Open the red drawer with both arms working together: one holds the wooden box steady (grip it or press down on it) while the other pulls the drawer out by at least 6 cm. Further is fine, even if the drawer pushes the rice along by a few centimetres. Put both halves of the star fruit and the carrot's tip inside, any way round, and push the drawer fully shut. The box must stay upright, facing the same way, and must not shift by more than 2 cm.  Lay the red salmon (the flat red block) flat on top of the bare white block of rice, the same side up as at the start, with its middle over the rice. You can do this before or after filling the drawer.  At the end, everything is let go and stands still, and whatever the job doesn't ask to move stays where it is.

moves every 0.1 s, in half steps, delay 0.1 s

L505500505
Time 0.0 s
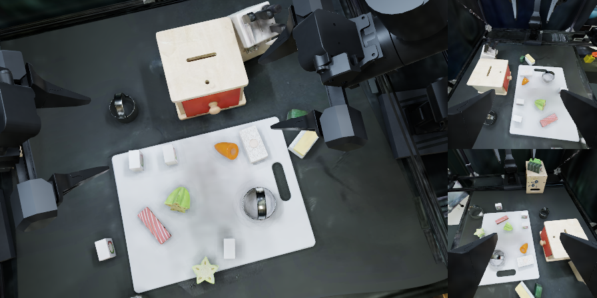C576 R513603290424564489485499599086 L461603277572564525532501405087

L516502517499500504500
L533506533498500506500
L548512554499498510500
L559518573497498512500
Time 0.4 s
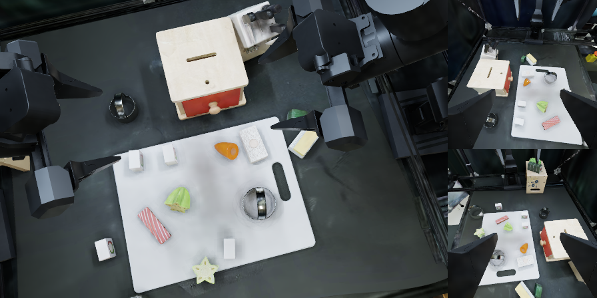C576 R513603290424564489485499599086 L466604282570567525532502405086

L565528591497498512500
L567542608495500511500
L564558620495500513500
L553568630493498513500
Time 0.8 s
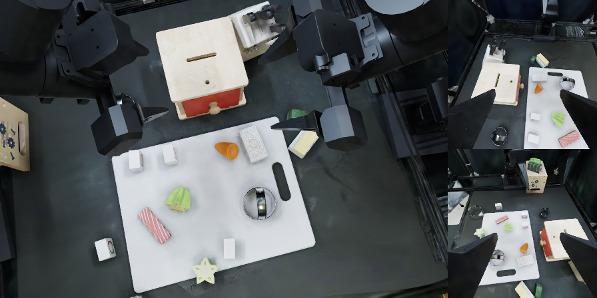C576 R513603290424564489485499599086 L480613304563574523533501406086

L542578631491498510500
L533588628492498508500
L520592621492498508500
L507586607492498506500
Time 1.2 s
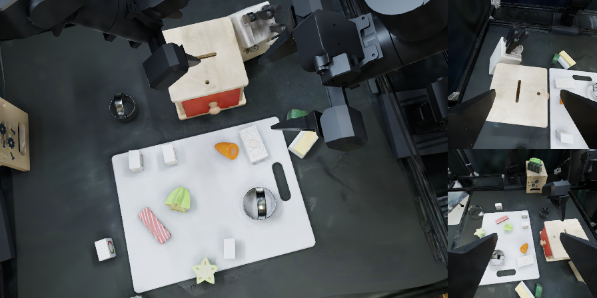C576 R513603290424564489485499599086 L486630330558579519535498406086

L500576587493500504500
L495560565
L496536538
L498512514
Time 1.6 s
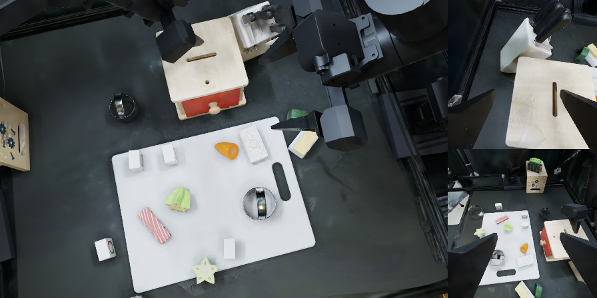C576 R513603290424564489485499599086 L485643342556581516535495406086

hold
hold
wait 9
R496506499499502496500
R484526498497506487500
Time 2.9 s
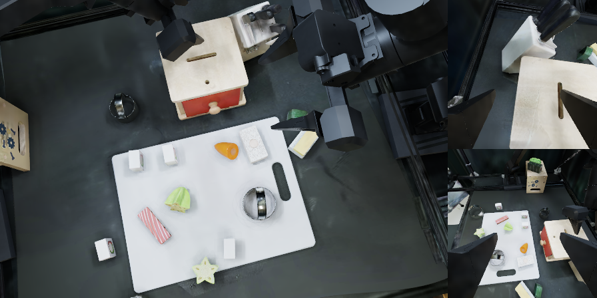C576 R513603290424564489485499599086 L486643343556581516534495406086

R470554496494512476500
R458582493491518464500
R457604491491522456500
R459620491492526450500
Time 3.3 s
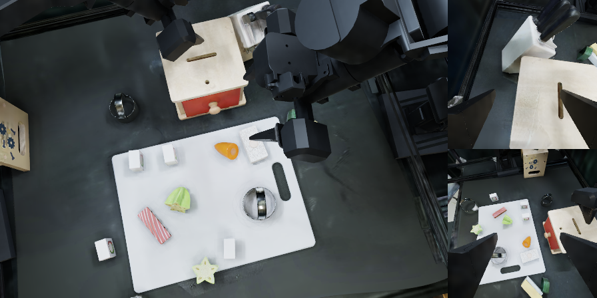C576 R507616289437577492495506600086 L486643343556581516534495406086

R465634491493530447500
R472638495497534448500
R483636495501532451500
R494624498505530456500
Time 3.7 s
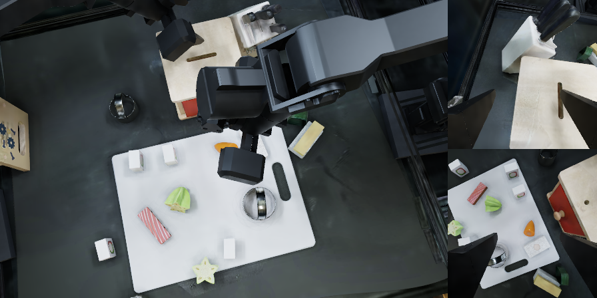C576 R501642288468595500519506598086 L486643343556581516534495406086

R501608498506526462500
R504582501506520470500
R504550501505512483500
R501518502502504494500
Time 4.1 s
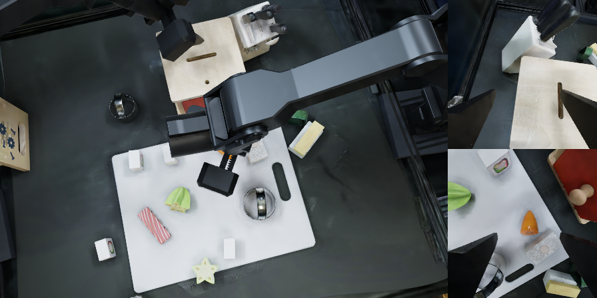C576 R501662287492599507535496594086 L486643343556581516534495406086

hold
hold
hold
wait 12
R498508499500500500460
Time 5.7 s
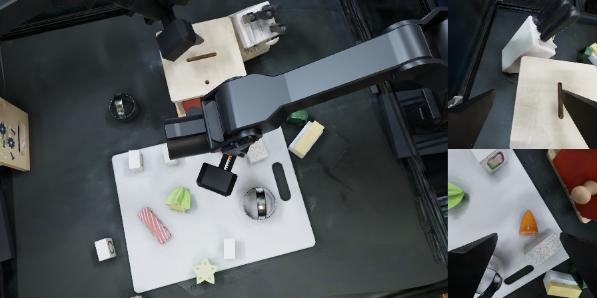C576 R501663288494600508535495593086 L486643343556581516534495406086

R499514502500502500460
R499518502500502500471
R499516502500500500493
R499514502500500500507
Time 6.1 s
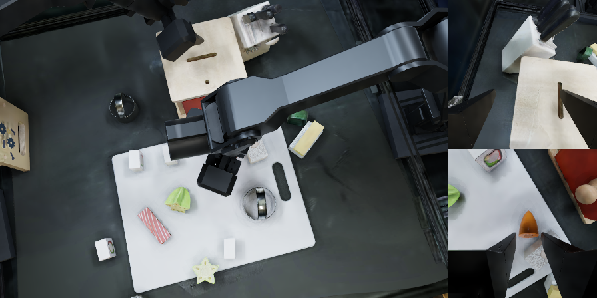C576 R501666288494600508536495593039 L486643343556581516534495406086

R498512501
R499512502
R498510501
R499510502
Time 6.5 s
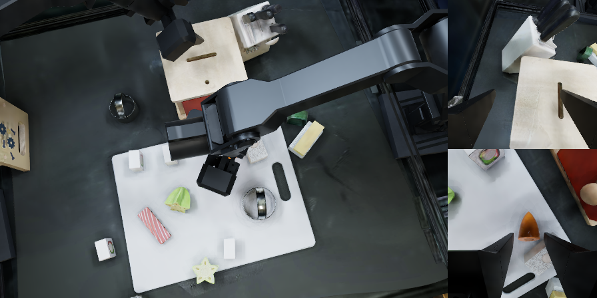C576 R501669288494600508536495593041 L486643343556581516534495406086

R500510500
R500508500
R500510500
R499510502
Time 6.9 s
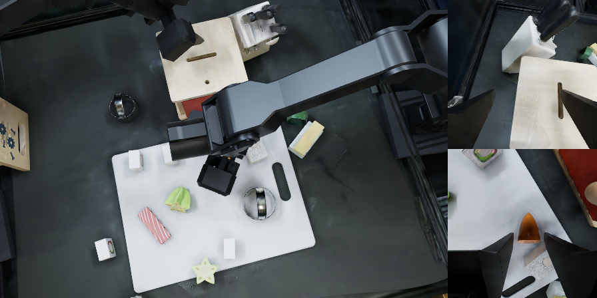C576 R501670288494600508536495593041 L486643343556581516534495406086

R499510502
R499510502502502501500
R499508502
R500510500
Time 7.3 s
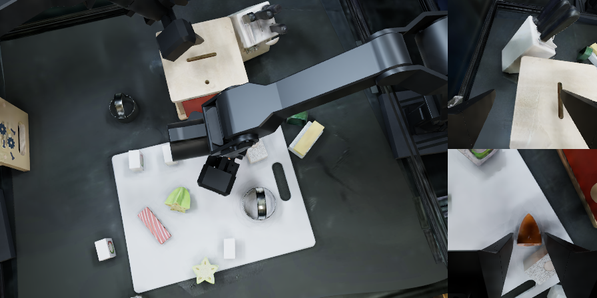C576 R501672288494599508536495593041 L486643343556581516534495406086

R499506502
R500504500
hold
hold
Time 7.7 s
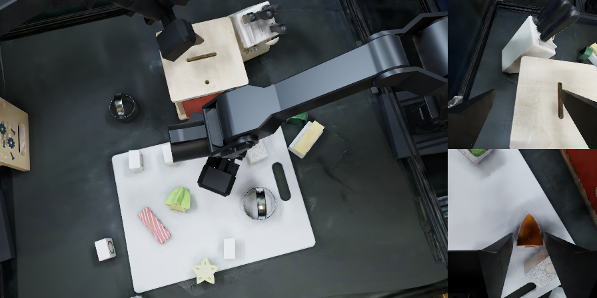C576 R501673288494599508536495593041 L486643343556581516534495406086

hold
R498500499500500500475
R500500500500500500475
R498498499500500500487
R500498500500500500492
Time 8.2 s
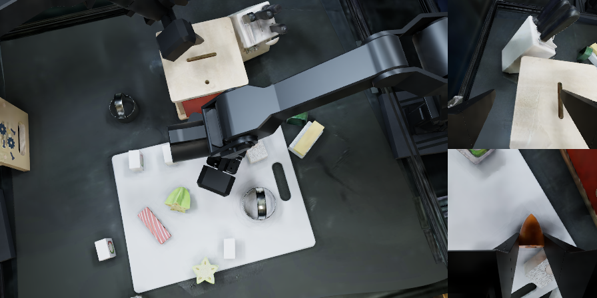C576 R501673288494599508536495593026 L486643343556581516534495406086

R500498500500500500492
R502500501500500500492
R500482485500484500490
R499466471500470500490
R498472475500460500490
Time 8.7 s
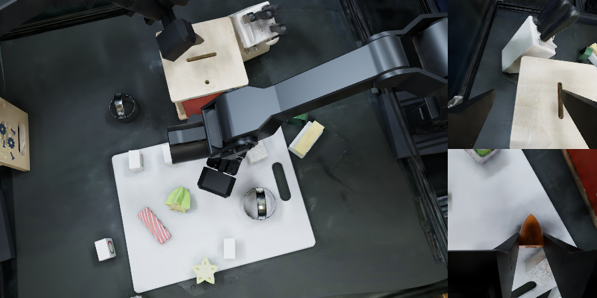C576 R501671287494599508531494595025 L486643343556581516534495406086

R500488485500460500490
R498498491500460500490
R498498491499462502490
R499498489499462502490
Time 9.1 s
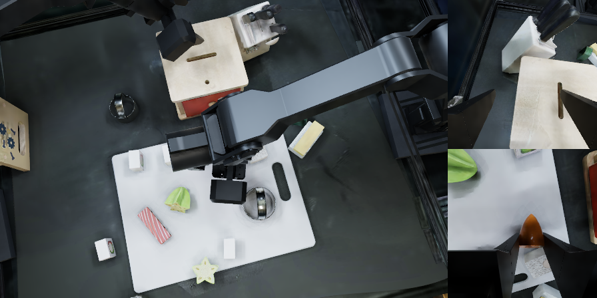C576 R501669284492600506504495600025 L486643343556581516534495406086

R501500490502460501490
R499498489502460501490
R498498491502460501490
R501500490500460500490
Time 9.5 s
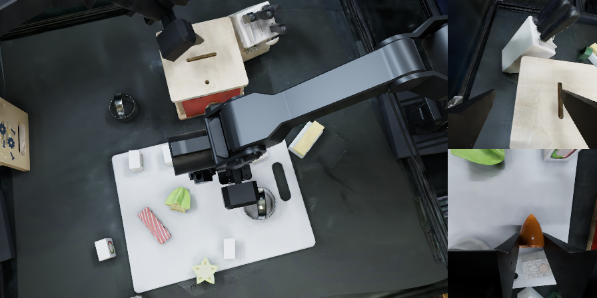C576 R501669282491600504476494597025 L486643343556581516534495406086

R501500490500460500490
R499500489500462500490
R499498489502460501490
R498498491502460501490
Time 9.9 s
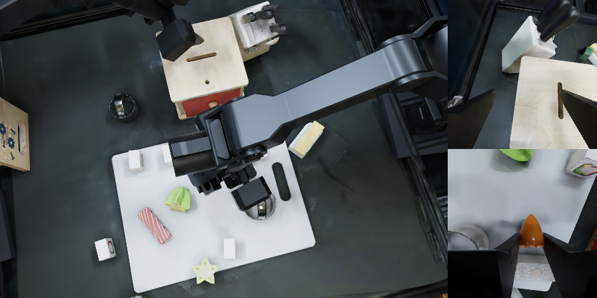C576 R501669280490600501448494585025 L486643343556581516534495406086

R499500489500460500490
R501500490500460500490
R501500490500460500490
R499500489499462502490
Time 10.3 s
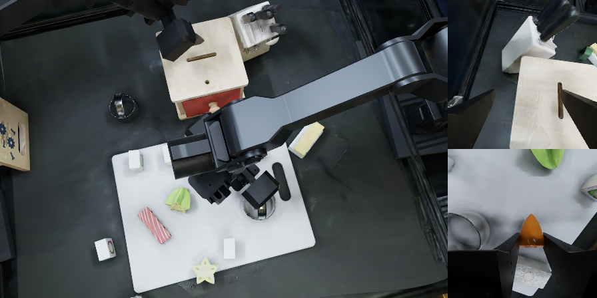C576 R502669279491600498429495570025 L486643343556581516534495406086

R499502489500462500490
R501504490502460501490
R498502491502460501490
R501504490500460500490
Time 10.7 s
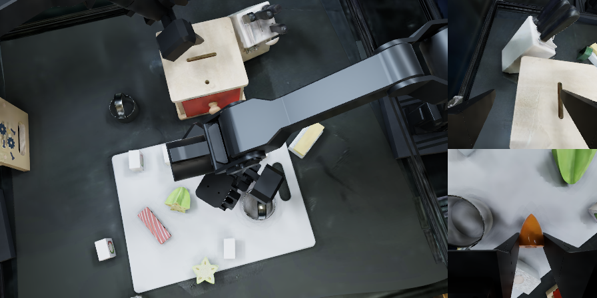C576 R501669278491600496413495549025 L486643343556581516534495406086

R499502489500460500490
R501504490500460500490
R500504494500462500490
R500506494500462500490
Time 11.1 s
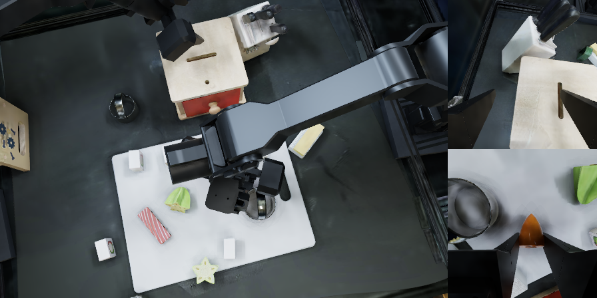C576 R501670276493600493402495520025 L486643343556581516534495406086

R500506494500460500490
R500506494502460501490
R502508494502460501490
R499508498499460502490
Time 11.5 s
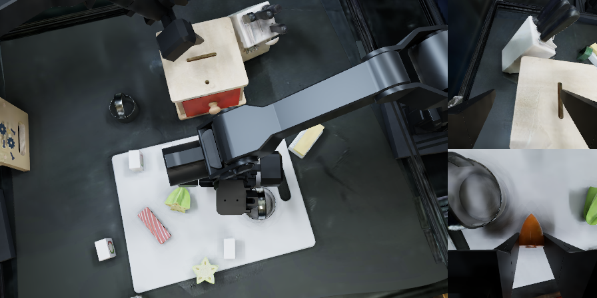C576 R501672275495600492400495496025 L486643343556581516534495406086

R501510498500460500490
R500506500500476500490
R500500500500494500490
hold
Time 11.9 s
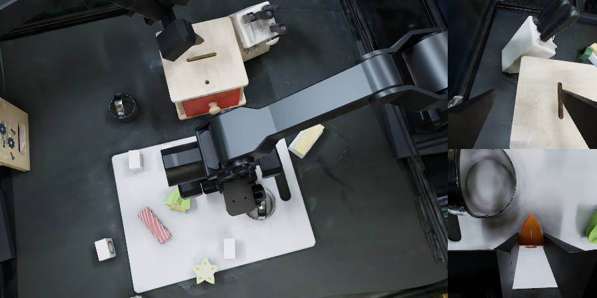C576 R501673275497600491404495474025 L486643343556581516534495406086

hold
hold
R498498499499498502522
R499498498500498500522
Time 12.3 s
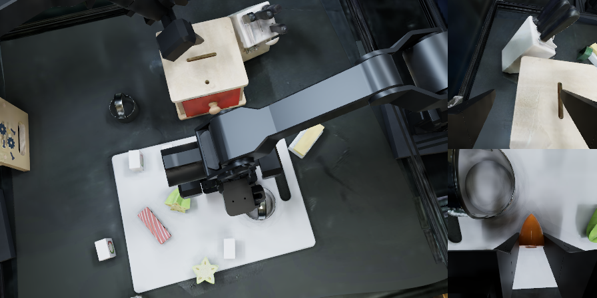C576 R501673275497600491403495475028 L486643343556581516534495406086

R500498500500500500514
hold
hold
hold
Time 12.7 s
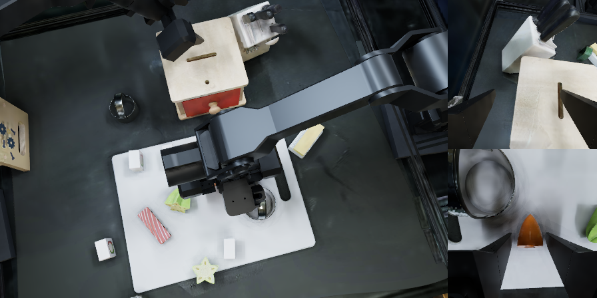C576 R501673275497600491403495475045 L486643343556581516534495406086

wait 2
R501462502
R504426507
R502444507
R499480502
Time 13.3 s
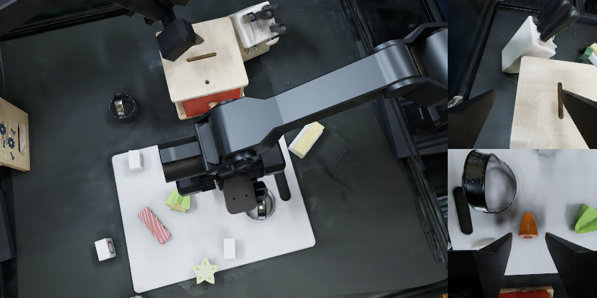C576 R501663276497599490403495475045 L486643343556581516534495406086

hold
hold
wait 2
R495498517508500502500
R482494561524502504500
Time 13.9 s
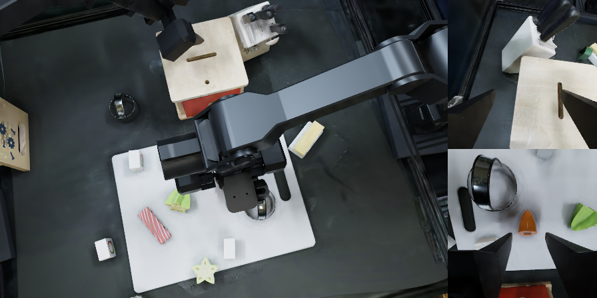C576 R501663276497600491403495475045 L486643343556581516534495406086

R471484612542504507500
R467470640554504508500
R476466632552504505500
R484474591537502501500
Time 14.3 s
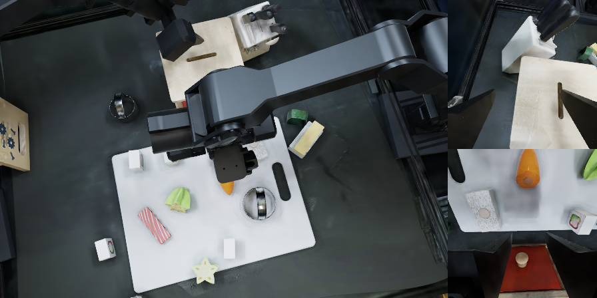C576 R495658301492597523403498475045 L486643343556581516534495406086

R494488540516500500500
R498498508
hold
hold
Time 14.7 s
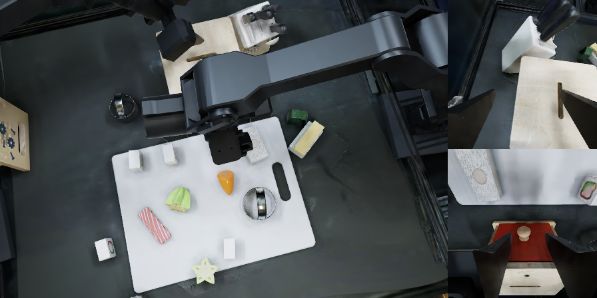C576 R495657305492595530403500475045 L486643343556581516534495406086

hold
hold
R501508504 L502506499500498500460
R500514506 L503516497498498501460
R500514508 L504518493498500501460
